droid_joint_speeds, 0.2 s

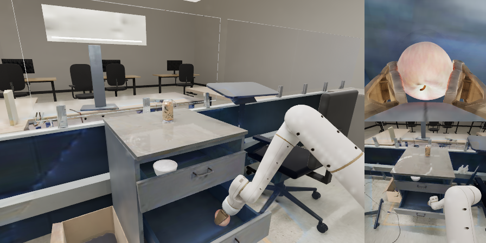R joints 5 51 28 104 -90 28 -81, 616 -93 -447, 42 2 -91, -5 100 0, 77. Camera 51 634 350, 75 -60 -28, -62 -78 1

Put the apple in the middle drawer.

[-0.02, 0.04, 0.01, -0.03, -0.04, 0.01, 0.01, 0.68]
